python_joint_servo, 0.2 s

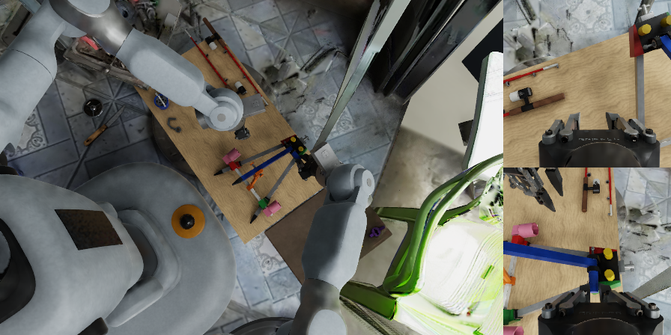R joints -5 63 -54 58 21 -14 -54, 555 -40 272, 0 50 -87, 100 2 1, 13. L joints -8 -55 78 -92 -127 32 -54, 481 130 264, 22 3 -98, -30 -95 -10, 38. Camera 279 -181 1424, 13 17 -98, 81 -58 0
right.servo_j([-0.085, 1.100, -0.943, 1.017, 0.359, -0.245, -0.950])
right.gripper.move(0.013)
left.servo_j([-0.142, -0.963, 1.364, -1.611, -2.223, 0.553, -0.945])
left.gripper.move(0.038)

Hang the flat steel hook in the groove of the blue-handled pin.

right.servo_j([-0.055, 1.066, -0.936, 1.091, 0.361, -0.286, -0.958])
right.gripper.move(0.000)
left.servo_j([-0.191, -0.916, 1.464, -1.666, -2.178, 0.545, -0.877])
left.gripper.move(0.040)
